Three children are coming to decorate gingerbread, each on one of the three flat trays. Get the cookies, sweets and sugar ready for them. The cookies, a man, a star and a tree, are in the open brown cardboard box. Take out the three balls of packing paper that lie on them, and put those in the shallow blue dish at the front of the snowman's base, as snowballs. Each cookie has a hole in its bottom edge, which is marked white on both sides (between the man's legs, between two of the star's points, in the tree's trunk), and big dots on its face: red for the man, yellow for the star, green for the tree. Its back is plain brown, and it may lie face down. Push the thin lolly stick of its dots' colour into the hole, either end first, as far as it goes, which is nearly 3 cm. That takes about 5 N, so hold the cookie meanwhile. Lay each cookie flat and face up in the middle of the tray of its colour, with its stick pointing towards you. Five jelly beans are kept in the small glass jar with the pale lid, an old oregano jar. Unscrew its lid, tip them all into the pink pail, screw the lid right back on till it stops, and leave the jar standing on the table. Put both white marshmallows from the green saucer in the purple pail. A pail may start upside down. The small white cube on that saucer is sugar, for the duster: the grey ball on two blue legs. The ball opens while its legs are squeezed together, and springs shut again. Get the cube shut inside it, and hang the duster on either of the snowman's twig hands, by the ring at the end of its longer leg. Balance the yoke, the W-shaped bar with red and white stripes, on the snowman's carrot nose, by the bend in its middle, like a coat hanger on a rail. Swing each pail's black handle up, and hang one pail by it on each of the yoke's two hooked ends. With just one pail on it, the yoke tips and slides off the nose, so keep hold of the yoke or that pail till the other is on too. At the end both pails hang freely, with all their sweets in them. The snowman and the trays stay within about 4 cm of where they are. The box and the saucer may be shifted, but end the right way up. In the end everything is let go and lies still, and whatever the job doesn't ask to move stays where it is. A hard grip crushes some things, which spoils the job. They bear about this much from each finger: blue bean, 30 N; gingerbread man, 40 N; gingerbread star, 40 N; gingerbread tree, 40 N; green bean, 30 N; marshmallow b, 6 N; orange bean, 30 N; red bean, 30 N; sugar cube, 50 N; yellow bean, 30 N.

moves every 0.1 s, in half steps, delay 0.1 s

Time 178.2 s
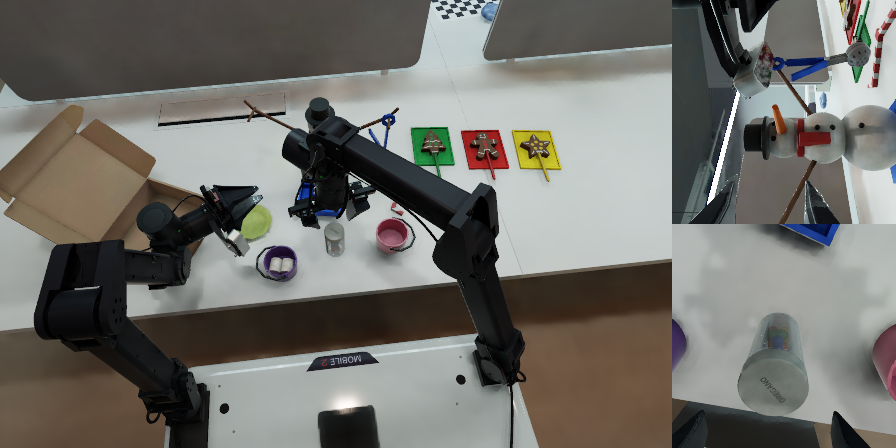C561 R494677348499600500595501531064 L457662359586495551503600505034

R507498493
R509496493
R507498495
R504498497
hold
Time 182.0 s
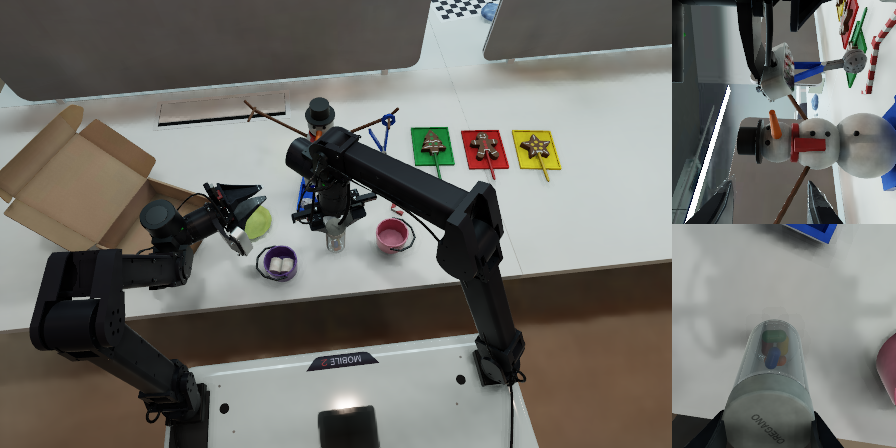C561 R496680348497600501595502531043 L460661358585499553505600496038

R502430532516498536490 L525496507461488489505
R502434532517498538490 L525496507461488489507
R498432532517496540490 L525496507461488489505
R494428533519496541490 L525496507461488489507
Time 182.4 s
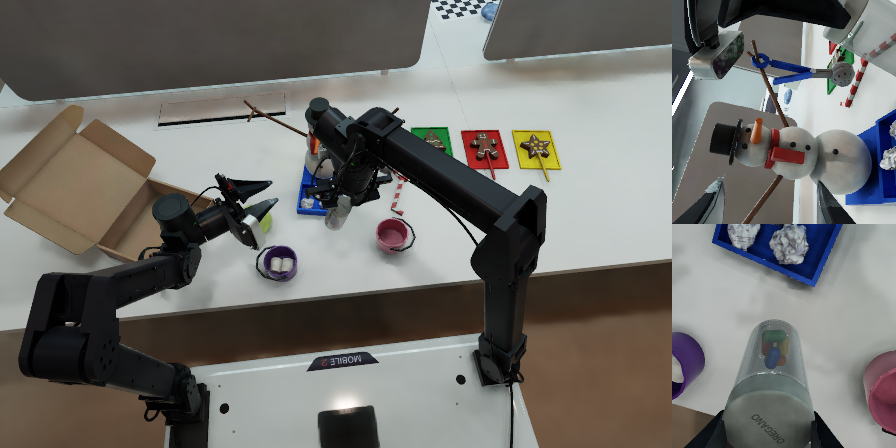C561 R499667356474596512593521531043 L466661359582508557513594469047

R496428536519496541490 L525496507461488489505
R494430532517496538490 L525494507461488487507
R494434530518496536490 L523494507463488489505
R490452517513496526490 L513494506477492493500
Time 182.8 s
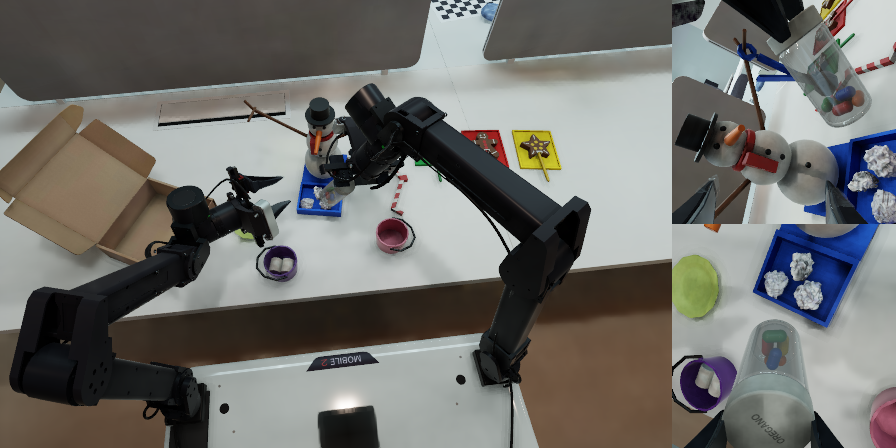C561 R500658361457588520588535532043 L471660359579516559520585451055

R489462511510496519490 L516494504475492493505
R487468508508494517490 L522492505469490490505
R489472507506496513490 L526490505467490488507
R488476502505496511490 L522492505469490490505
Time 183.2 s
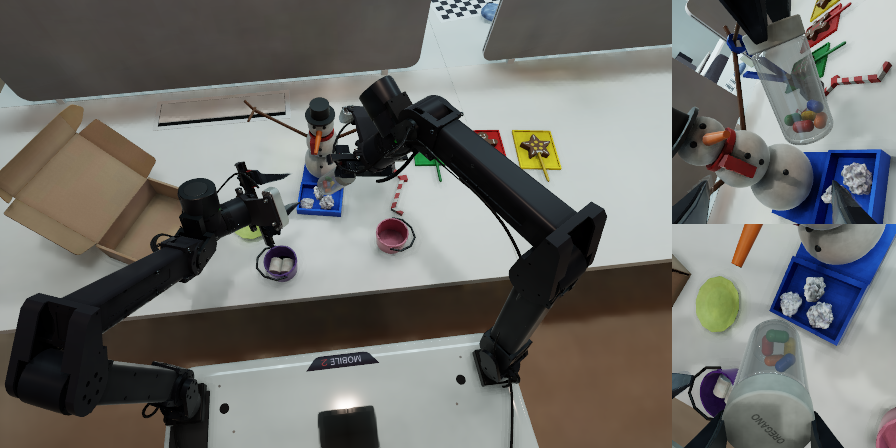C561 R501655364450583524585541534043 L476660359577523559527573437061

R488480501505496509490 L516494504477492493500
R488480501505496509490 L512494503481492494506
R490480501505496507490 L512492503483494494506
R490480501505496507490 L513488506483494494500
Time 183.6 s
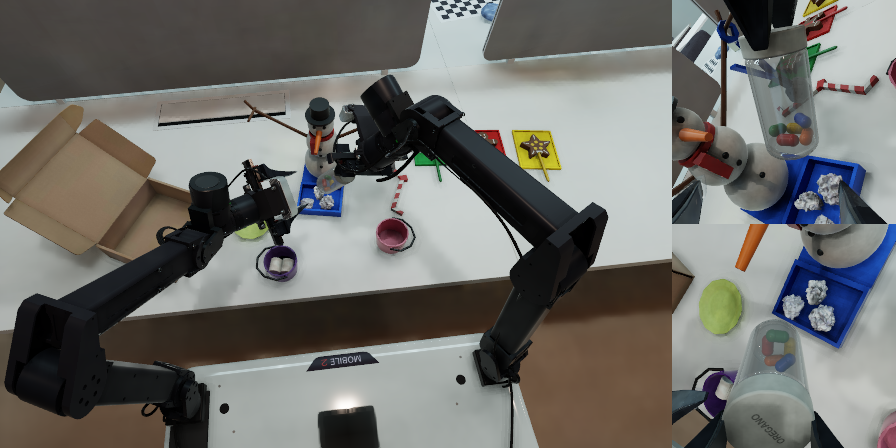C561 R500654364449583524584542535043 L479660360575530558533559427070

R492484501503498506490 L511490505487494494500
R494488501 L509494505488496497500
R496492500 L509496505488496497500
R498496500 L505494505494496497500
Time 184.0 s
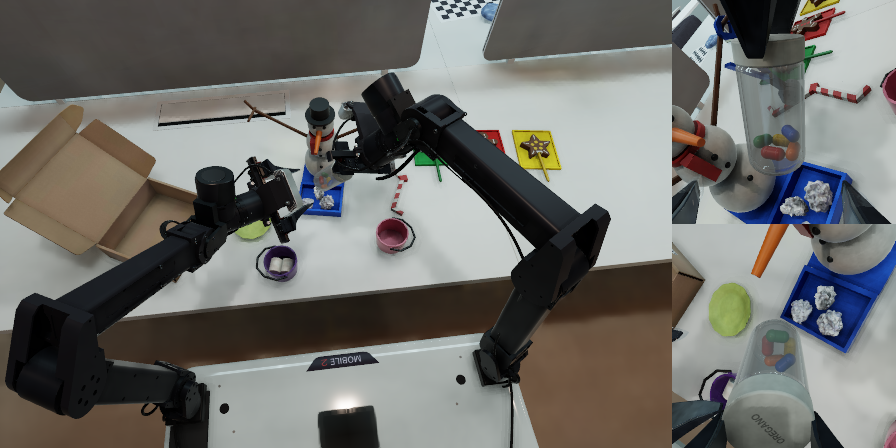C561 R499652364447581524583544536043 L481659360575533558536552423070

L502494502
L500494504
L500494504
L500494504
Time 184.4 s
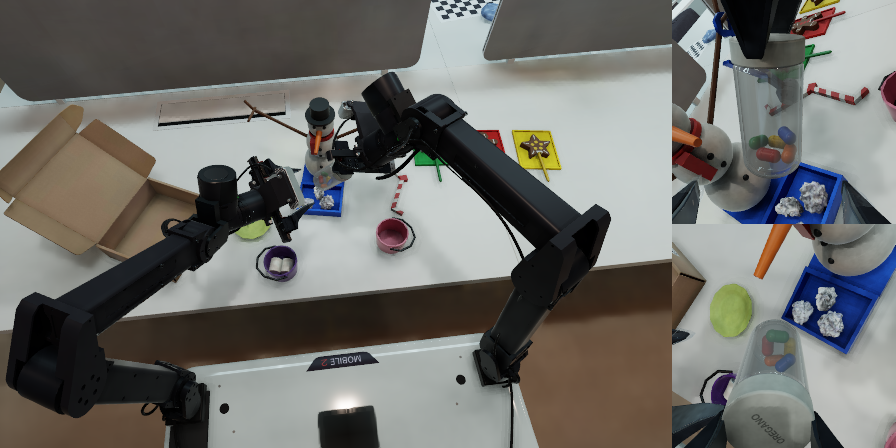C561 R499652364446581525582544536043 L482659360574533558538551423070

L500494504
L500494502
L500494502
L500496502
L500496502
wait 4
L509502507
L516506514
L530514522
L533518524
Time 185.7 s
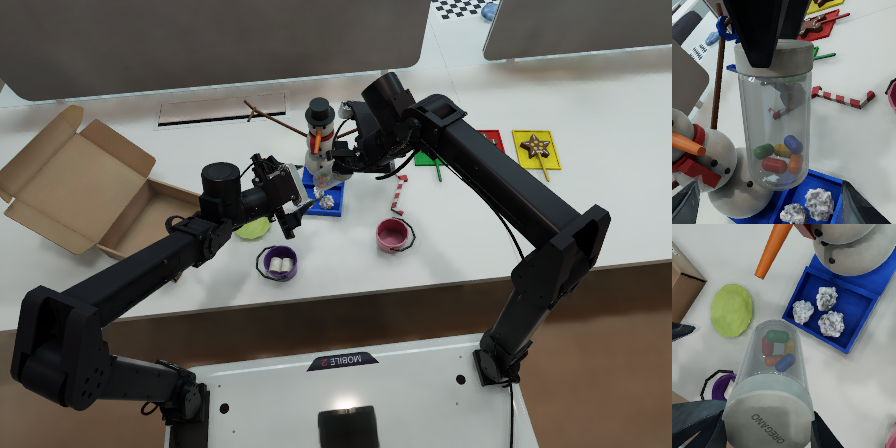C561 R499652364446581525582544536043 L484660363574533558538551423070

L530514522
L520508515
L517506512
L515508512
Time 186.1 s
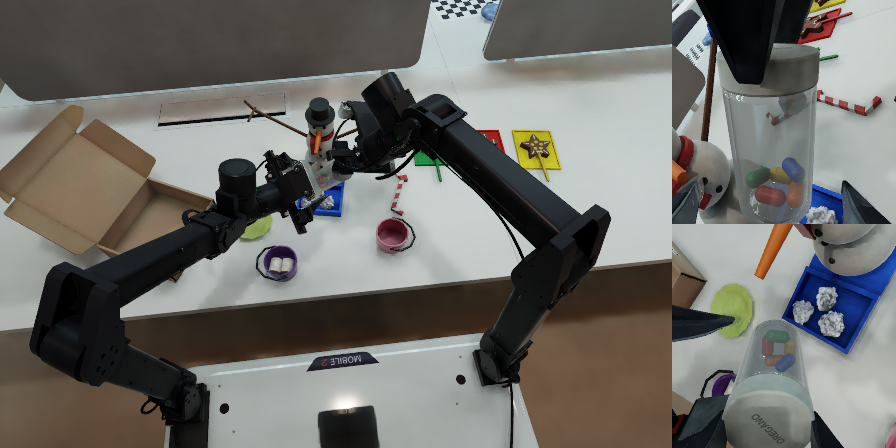C561 R499652364446581525582544536043 L489662366574533558538551423070

L515508510
L513508510
L513506508
L509506505
